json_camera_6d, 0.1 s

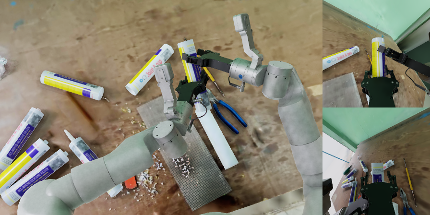R 98 -156 953, -75 -35 56, 65 -29 70, 71. L 102 -91 975, 30 -68 67, 82 -17 -54, 46. Camera 1048, 0 -36 -93
{"right": {"position": [0.098, -0.156, 0.953], "rotation": [0.083, -0.892, -0.444, 0.652, -0.288, 0.701], "gripper": 0.071}, "left": {"position": [0.102, -0.091, 0.975], "rotation": [-0.482, -0.713, -0.508, 0.823, -0.171, -0.542], "gripper": 0.046}}

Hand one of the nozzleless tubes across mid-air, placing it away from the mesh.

{"right": {"position": [0.090, -0.158, 0.960], "rotation": [0.082, -0.891, -0.446, 0.660, -0.287, 0.694], "gripper": 0.061}, "left": {"position": [0.102, -0.091, 0.975], "rotation": [-0.483, -0.713, -0.508, 0.823, -0.171, -0.542], "gripper": 0.035}}
